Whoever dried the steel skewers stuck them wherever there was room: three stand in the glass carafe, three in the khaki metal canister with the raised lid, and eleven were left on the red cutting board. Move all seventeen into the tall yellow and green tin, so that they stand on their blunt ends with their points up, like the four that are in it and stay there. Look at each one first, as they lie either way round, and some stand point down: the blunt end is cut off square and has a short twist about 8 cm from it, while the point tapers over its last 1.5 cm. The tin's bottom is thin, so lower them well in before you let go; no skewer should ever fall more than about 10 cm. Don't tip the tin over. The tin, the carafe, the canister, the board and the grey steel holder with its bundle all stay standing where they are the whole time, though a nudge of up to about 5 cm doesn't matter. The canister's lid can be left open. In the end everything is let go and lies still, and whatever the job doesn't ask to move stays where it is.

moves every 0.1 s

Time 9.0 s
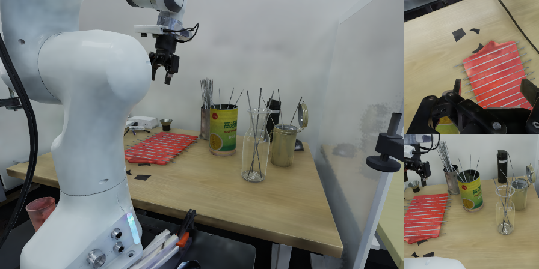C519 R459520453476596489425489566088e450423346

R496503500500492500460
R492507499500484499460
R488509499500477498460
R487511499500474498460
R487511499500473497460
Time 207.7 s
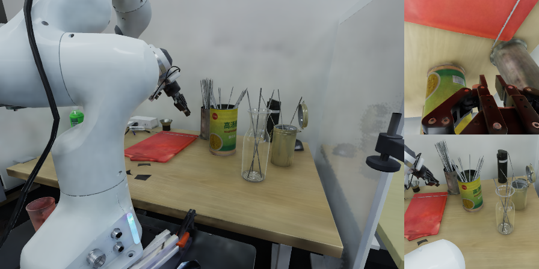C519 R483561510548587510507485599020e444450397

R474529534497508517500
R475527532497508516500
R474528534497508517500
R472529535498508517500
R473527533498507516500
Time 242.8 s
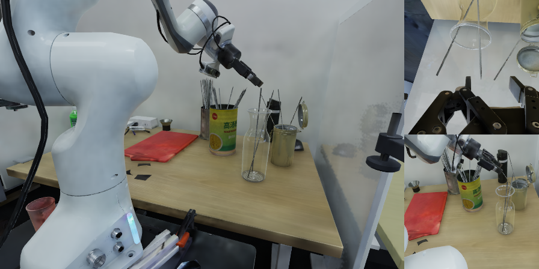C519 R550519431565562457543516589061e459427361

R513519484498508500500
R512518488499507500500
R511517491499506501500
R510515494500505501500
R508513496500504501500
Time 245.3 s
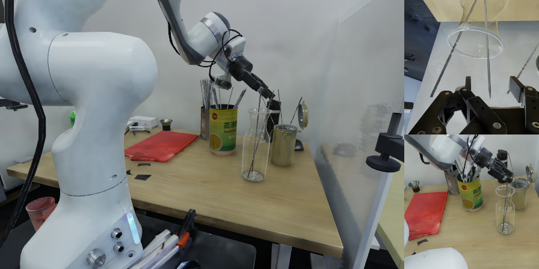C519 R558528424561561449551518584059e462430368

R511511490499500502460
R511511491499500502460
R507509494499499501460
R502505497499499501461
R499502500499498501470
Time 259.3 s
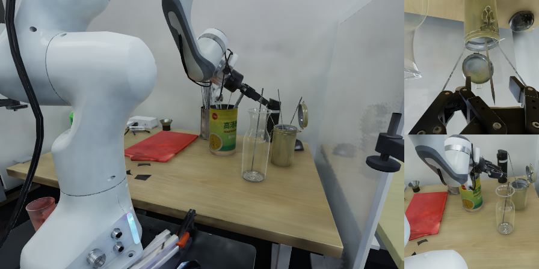C519 R562536452584554497504498600060e463431370

R499501502
R498500501
R498499500
R499499499
R499499498
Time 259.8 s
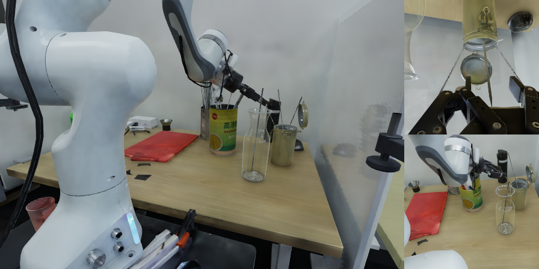C519 R562537453584554498504498600060e463431371

R499499498
R499499498
R499499498
R499499498
R499499498
R507503498500500500460
R514508498501500500460
R514509499501500500460
R510509501501500500460
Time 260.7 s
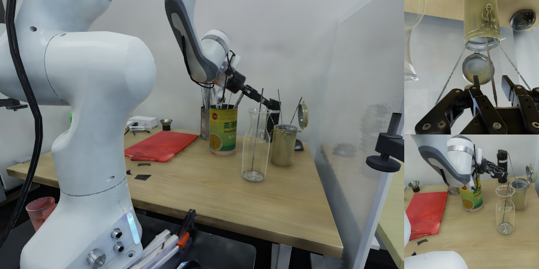C519 R564537452584553497505497600035e464431371

R506507503500500500461
R503504505500500500470
R502503506500499500479
R502503505500499501488
R498493504
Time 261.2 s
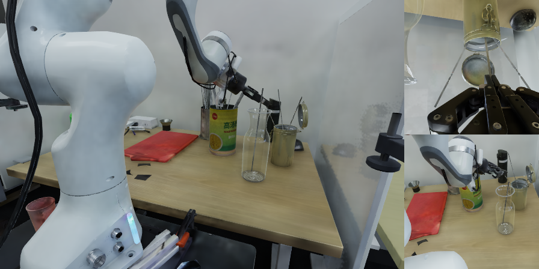C519 R565538452584553498504497600004e464432372

R494483503
R486466501
R478451499
R473437495
R471429491
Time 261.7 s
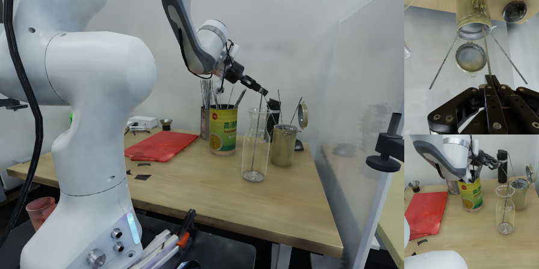C519 R563528456585553500503496600004e463430367

R473428488
R476429485498502502496
R482431484497502502496
R486431485497501502496
R490452487497501502496
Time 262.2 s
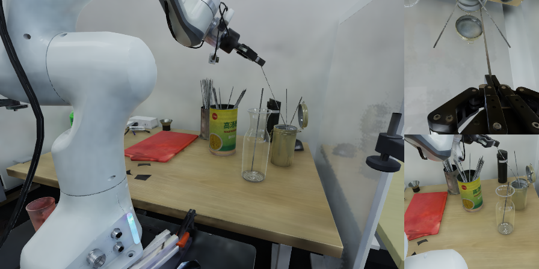C519 R557499455585552500503494600004e459425352

R491474489497501502496
R492493490497501502496
R492502491496501502496
R492504492496501502496
R492504492496502502496
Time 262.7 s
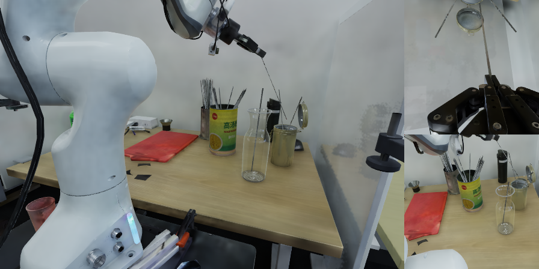C519 R557494454585552499504495600004e459424349

R492503493497501502496
R494502495
R497501496
R499500496
R500499497
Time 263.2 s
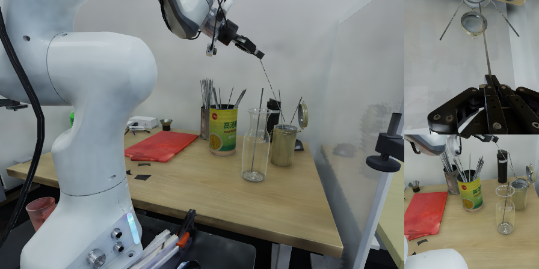C519 R555495453584554497504498600004e459424348

R500498497
R500499498
hold
hold
hold
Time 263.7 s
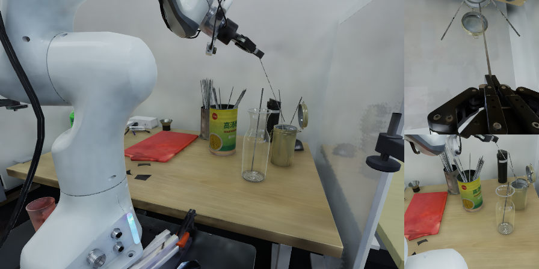C519 R555494452584554498504498600004e458424347

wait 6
R501478502499497507496
R500455504498495515496
R498439511497492521496
R497431518498490523496
R493441529497490523496
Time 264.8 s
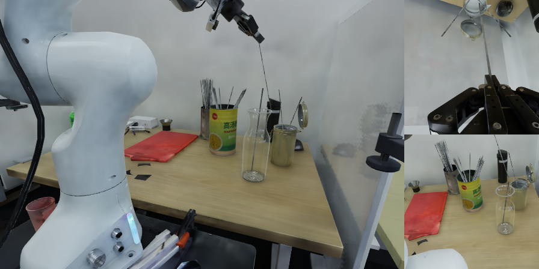C519 R553479454570571502497500600004e459423344

R489454539495490523496
R486472549494491520496
R487485558494492518496
R489494558494494515496
R491501559494495514496
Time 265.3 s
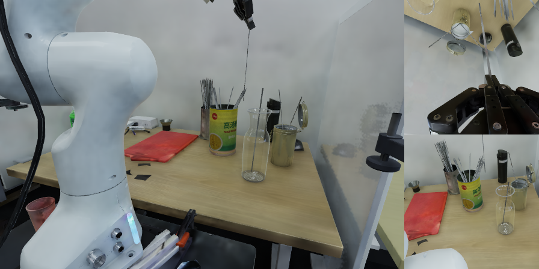C519 R546470467547588507485500599004e460426355

R491504558494495513496
R492506557495495513496
R493516550496496511496
R493526544496497509496
R493532536497498507496
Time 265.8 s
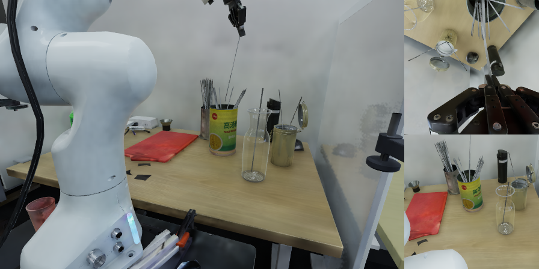C519 R541475483531595506478501598004e463432374

R493538525497499504496
R494542515
R494545509
R495536506
R494539503
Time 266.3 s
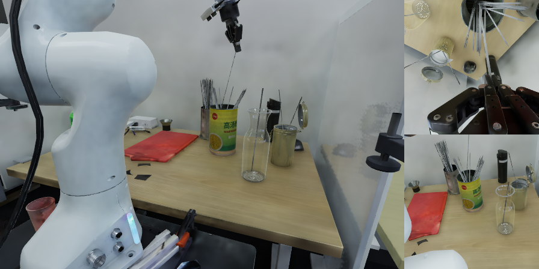C519 R539489487528596503476504597004e463435379

R492542501
R490548499
R490538497
R489538495
R488538495
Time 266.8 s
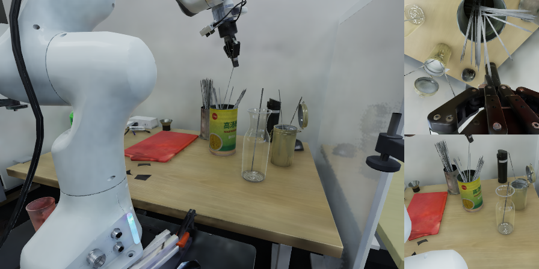C519 R537505488527596503476503597004e463435378

R487541494
R489535495
R490531495
R491526495
R492523496
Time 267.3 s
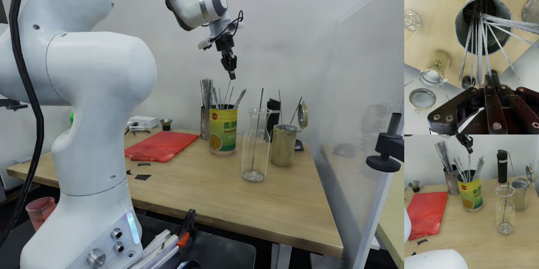C519 R534517487527596503476503597004e462435378

R493520496
R493517497
R494513498
R495511498
R495510499
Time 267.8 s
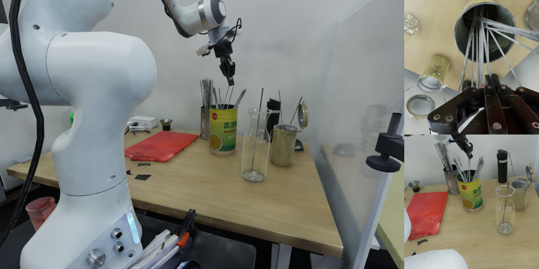C519 R533523486527596503476503597004e462435378

R496510499
R496511499
R496508499
R497506500
R497503500
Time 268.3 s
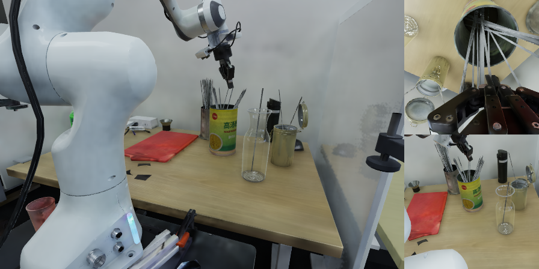C519 R532526486527596503476503597004e462435378

R498502501
R498501501
R498501501
R498501500
hold
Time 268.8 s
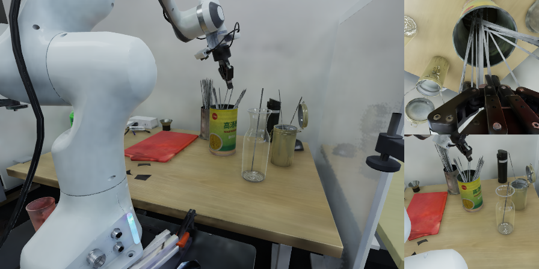C519 R532526486528596504477503597004e462435378

hold
hold
hold
hold
hold
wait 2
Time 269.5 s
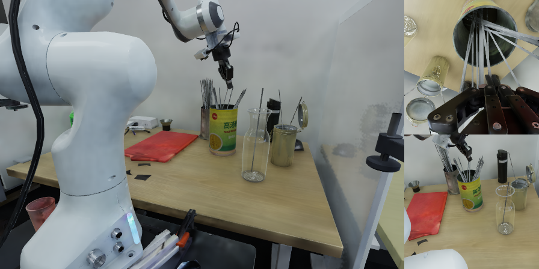C519 R532526486529596504478502597004e462434378

R500500500500500500540
R500500500500500500540
R491490498500501499540
R482481497500502499540
R471467490501508494537
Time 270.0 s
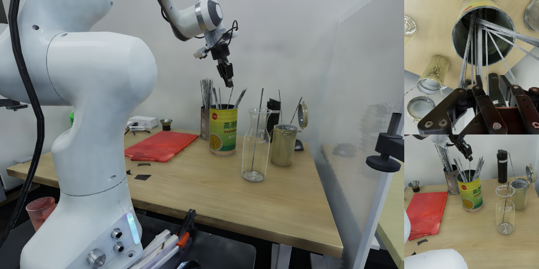C519 R530523486531595505479502598036e461433376

R463456482501514490528
R471459468501516489520
R482466457502516489511
R495475448502515490500
R501486457501511494500
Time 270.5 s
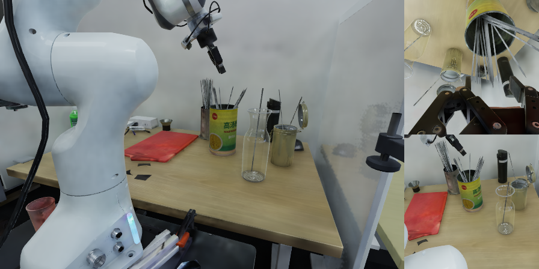C519 R522510477545589501497500600061e457428364

R504491456500511494500
R506493454500511493500
R508494450500513492500
R505495458500510494500
R505496457501511494500
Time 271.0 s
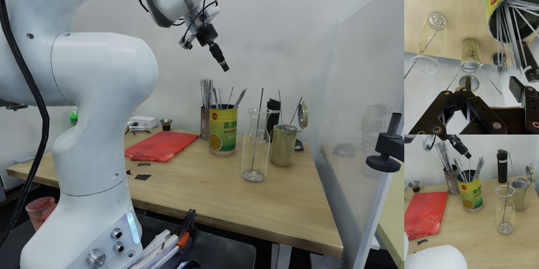C519 R525507462553585496510499600061e457424352

R507497454501512492500
R508498449501513491500
R506499458501510493500
R506500457501511493500
R507502455501512492500
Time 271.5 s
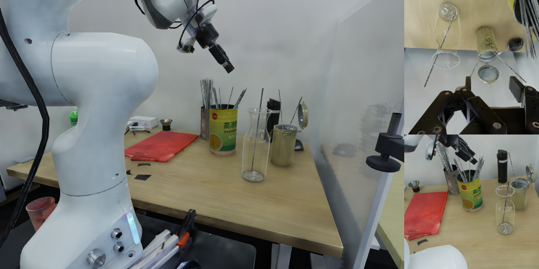C519 R528508448561579490522495597061e457423343

R510504450501514491500
R508503459501511492500
R509504459501511492500
R510506457501512492500
R512508452501513491500
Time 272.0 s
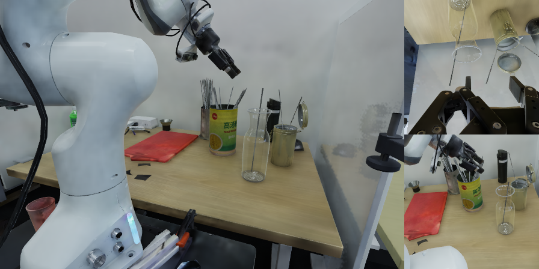C519 R531512433567573483535490593061e457423336

R510506460501511492500
R512509462501511492500
R515511462501513491500
R519514461501514490500
R517511468501511492500
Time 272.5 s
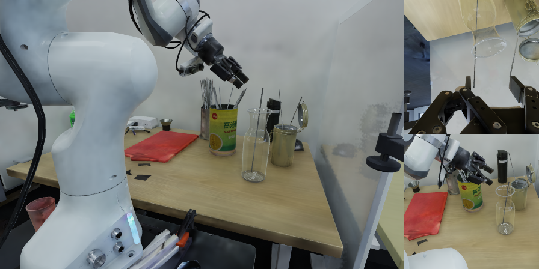C519 R535518419571566475546483587061e456423332

R518511475500509494500
R519509483500507495500
R521508487500505496500
R521509491499504497500
R520509494499504498500
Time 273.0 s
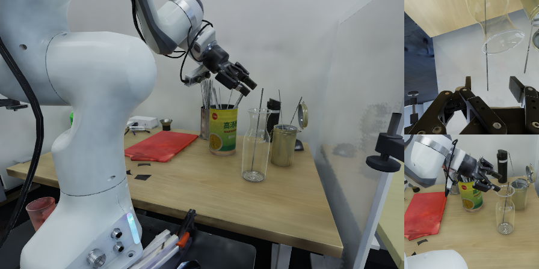C519 R540522413573562471550480584061e456423333

R518509496500504499500
R517508498500503499500
R516507499
R516506498500502499500
R516506498
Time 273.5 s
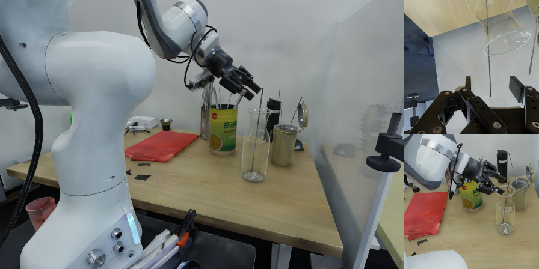C519 R543525411573561470551479583061e457423335

R514505498
R512503499
R510501500
R509500501
R509500501
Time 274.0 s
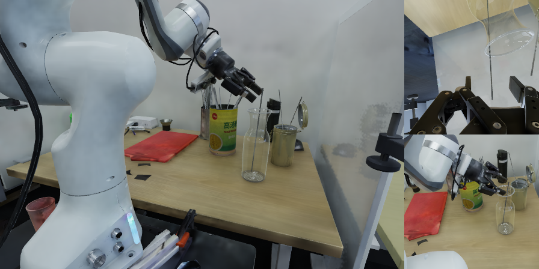C519 R544526411573561470552479583061e457423336

R509500501
R507499502
R505498503
R503498504
R501499503
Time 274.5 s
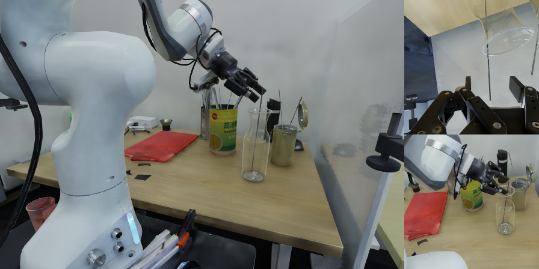C519 R546526411573561469553479582061e457423337

hold
hold
hold
hold
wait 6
R505505496500501500460
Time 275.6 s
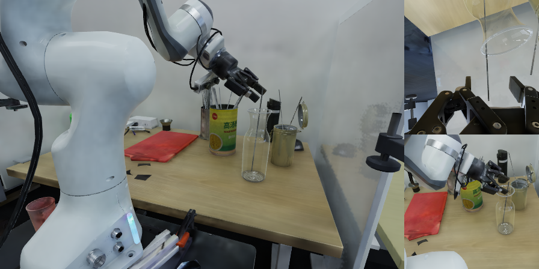C519 R546526411573561469553479582059e458423338

R512510493500501500460
R512510493500501500460
R510509494500500500460
R507505497499500499461
R505503498500499499470
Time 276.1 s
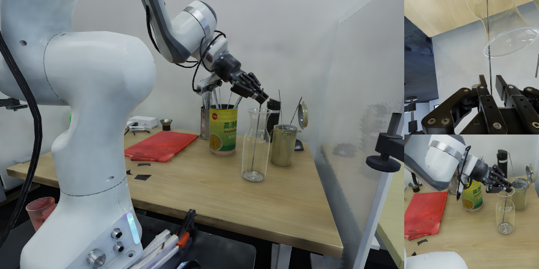C519 R548528409572561468554480582017e458423339

R504502499500499499479
R504502499500499499488
R503491496
R502481494
R500462491
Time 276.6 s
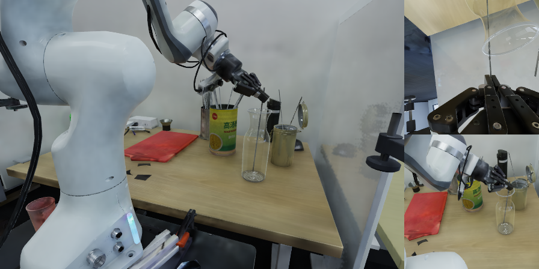C519 R549526409573561468553480582004e458423338

R499443488
R498429484
R494423482
R491422481
R490424482
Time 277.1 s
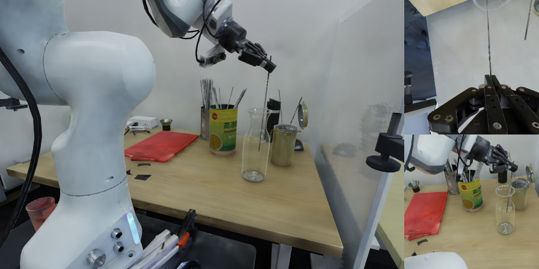C519 R551502406574559469552478583004e455424324

R490425485
R491427487
R491428491499502502496
R492428493499502502496
R492428496499502503496
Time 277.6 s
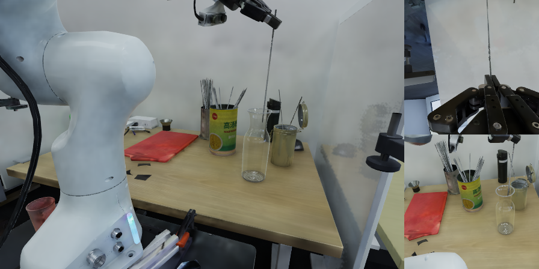C519 R551475403575559470551477583004e451426314

R492429497498502503496
R492450498498502503496
R492472498498502503496
R492491498498502503496
R493499498498502503496
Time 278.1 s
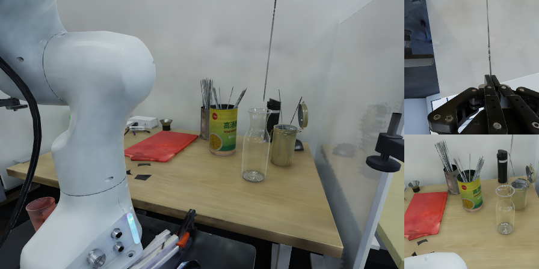C519 R550460402574559469552478582004e450426314

R494500500499501503496
R497499501
hold
hold
hold
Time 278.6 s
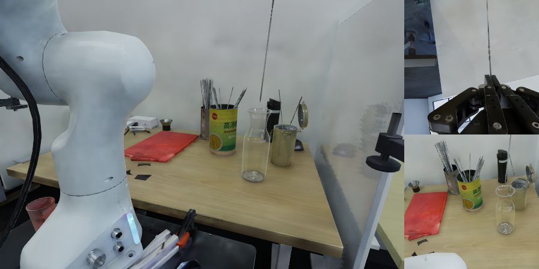C519 R549460402573561468553480582004e450426315

hold
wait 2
R489502510502500502496
R478504520503500505496
R469505529505500507496
R473503527504501506496
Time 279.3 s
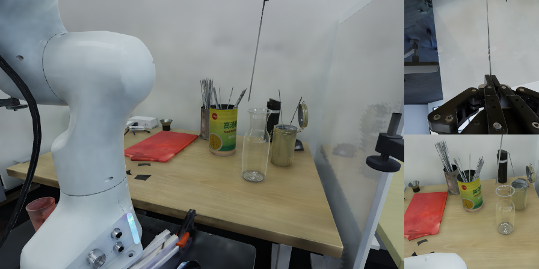C519 R543461407569566470553480582004e450425317

R472503529504501506496
R471504531505502507496
R467505534506502508496
R474503528505502506496
R473503529505502506496
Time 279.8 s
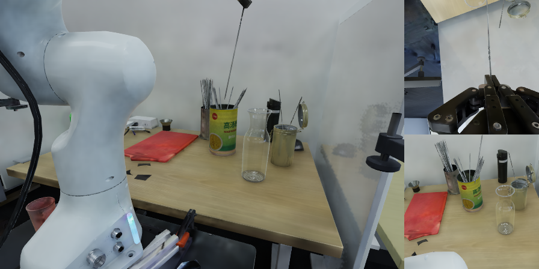C519 R532463418563574474555482582004e451424323

R471504530506502507496
R467504533506502508496
R473503527505503506496
R472504527505503506496
R471506529506503507496
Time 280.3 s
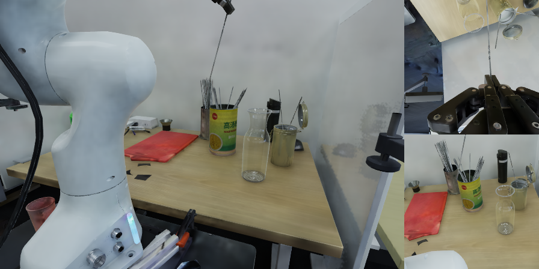C519 R521465428555581479557483581004e452423328

R467507532506503508496
R474505526505503506496
R474508526505503506496
R472512527506503507496
R469516530507503509496
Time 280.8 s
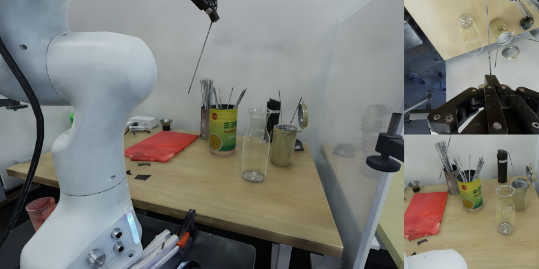C519 R510469438545588484559484579004e452423334

R475513526506503507496
R477517528507502507496
R477521529508502508496
R474526531509502509496
R479521525507503507496
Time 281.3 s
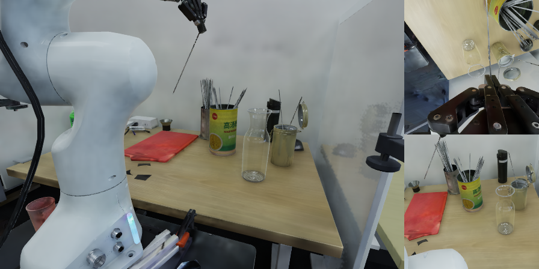C519 R501476448534593489561487578004e453423338

R480526522507503507496
R480531521508503508496
R479537522509502509496
R484533516507502507496
R485536513507503507496
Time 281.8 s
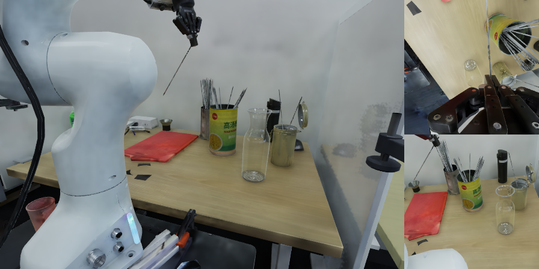C519 R493486456524597495562488577004e453423342

R485540512507503508496
R484545512508503510496
R487537508507503508496
R488539507507503507496
R488541506507502508496
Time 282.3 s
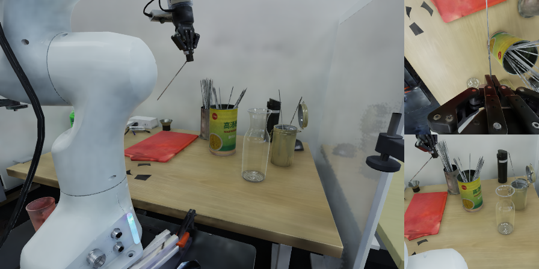C519 R489500461514599502564490576004e454423343

R487547507508502509496
R490540504506501507496
R490541504506501507496
R489542505506501508496
R487546506507501509496
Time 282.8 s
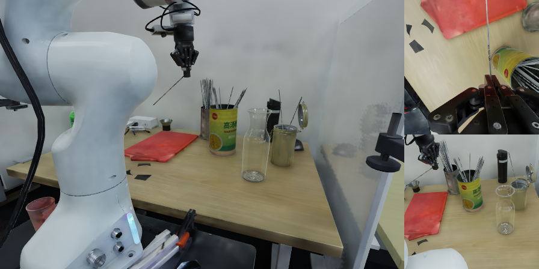C519 R485514464504600508566492574004e454423345

R490539504506500507496
R490540503506500507496
R489541504506500507496
R487546505507501508496
R489538503506501507496
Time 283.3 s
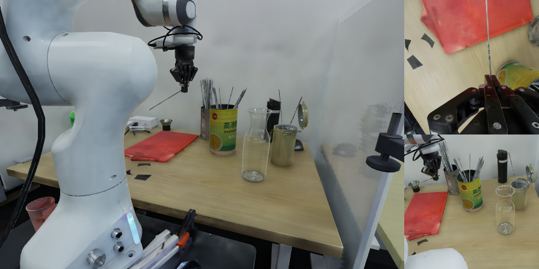C519 R482529467494599514567494574004e455424350

R490540504506501507496
R489541504506501507496
R489545505506501508496
R491538503505500506496
R492540504505500506496
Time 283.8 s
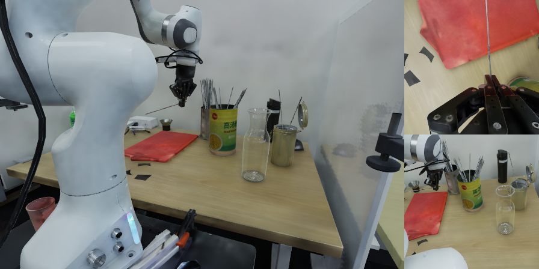C519 R478544470483596520568496574004e456426358

R491541505505501506496
R490545505506501507496
R492538503505501505496
R493539503504501505496
R492541504505501505496
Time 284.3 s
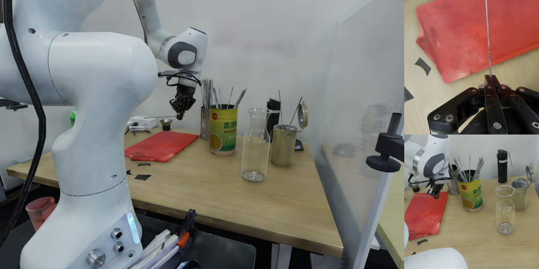C519 R475558473473593527568499573004e456429368

R491544505505501506496
R495537504504501504496
R498539504503501503496
R499540506503501503496
R499543507503501503496
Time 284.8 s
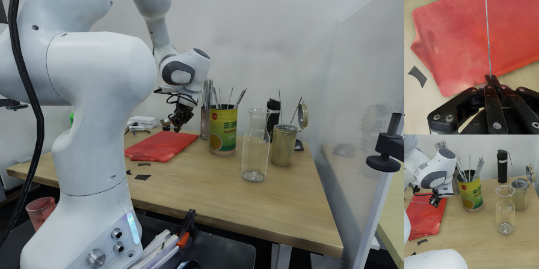C519 R471573475466588532568501573004e458434378

R501537505502501502496
R503535504
R503530503
R503526503
R503522502
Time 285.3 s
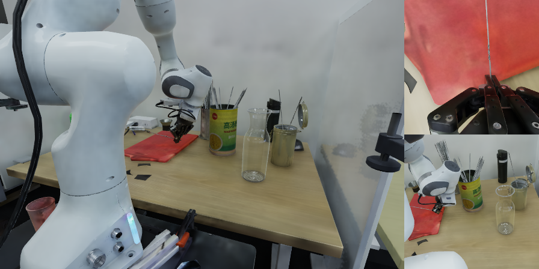C519 R470585476463587533568501573004e460441387

R503519501
R504515500
R504513499
R504511499
R504511498
